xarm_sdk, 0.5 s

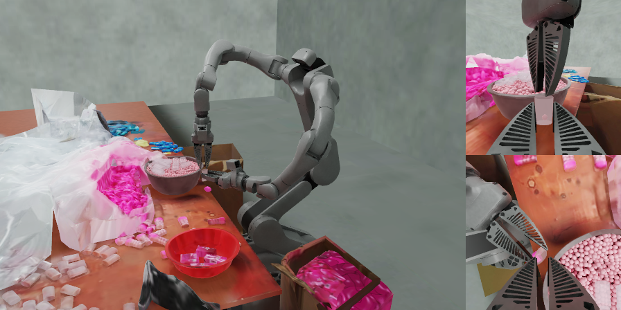R 474 -83 149, 1 4 -100, 96 -29 0, 20. L 465 -64 110, 49 -87 -10, -87 -49 -1, 33. Camera 983 1678 869, -33 -88 -34, -94 35 0
right.set_servo_cartesian([474.1, -82.6, 148.8, -179.9, -2.6, 73.4])
right.set_gripper_position(143)
left.set_servo_cartesian([464.8, -64.4, 110.4, -176.9, -84.2, -63.7])
left.set_gripper_position(233)

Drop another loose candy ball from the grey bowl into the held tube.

right.set_servo_cartesian([511.5, -122.3, 151.2, -179.9, -2.4, 78.8])
right.set_gripper_position(148)
left.set_servo_cartesian([464.8, -64.4, 110.4, -177.8, -84.2, -62.7])
left.set_gripper_position(163)
